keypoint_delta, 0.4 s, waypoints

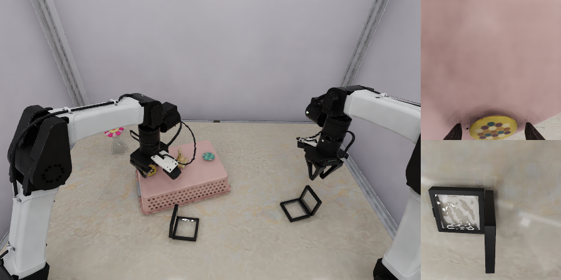R 328 515 465, -5 99 -15, 96 9 27, 34. L -184 553 519, -15 98 9, -50 1 -87, 58. Camera 650, 1 64 77, 100 -2 0

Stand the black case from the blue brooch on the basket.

R500500500496500498504501501 L500495498495498491499502499
